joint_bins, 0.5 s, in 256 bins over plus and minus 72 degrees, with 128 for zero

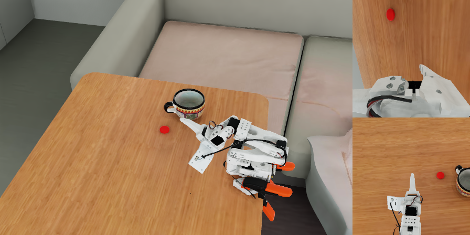R joints 9 -84 73 65 7, 148 -24 71, 58 -10 -81, -81 5 -59, 114. Camera 36 740 868, 16 -73 -66, -98 -21 0

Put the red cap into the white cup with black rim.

146 206 92 101 152 156
